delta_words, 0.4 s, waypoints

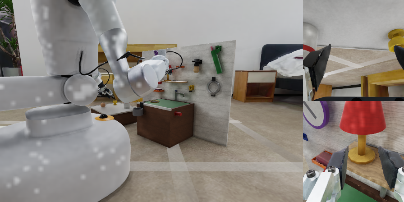R 102 25 1117, 23 17 96, 97 0 -23, 36. L -350 249 1445, 44 77 45, -72 1 69, 79. Camera 448, 0 18 98, 100 0 0

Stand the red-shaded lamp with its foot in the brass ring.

R left 1 open 1 L left 16 down 4 away 24 tipaway 1
